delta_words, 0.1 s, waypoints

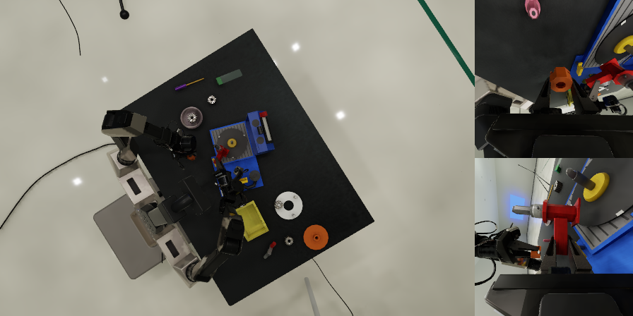R -97 1369 67, -30 27 91, 42 90 -13, 22. L -227 1347 90, 27 95 -16, 92 -21 31, 38. Camera 1459, 0 100 6, 100 0 0

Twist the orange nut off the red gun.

R right 0 tipaway 0 close 22 L left 6 down 37 near 5 tipaway 5 cw 1 tipleft 9 close 38
